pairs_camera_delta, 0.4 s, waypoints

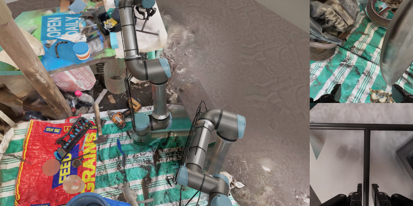R -56 -566 1573, 0 38 92, -97 -22 9, 20. L 142 604 1074, -37 72 59, -66 -65 37, 88. Camera 1673, 0 -49 -87

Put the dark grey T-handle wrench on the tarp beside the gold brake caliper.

R: position x=+0 y=+5 z=+11 rotation rx=+0.1 ry=+0.0 rz=+0.1 grip=+1
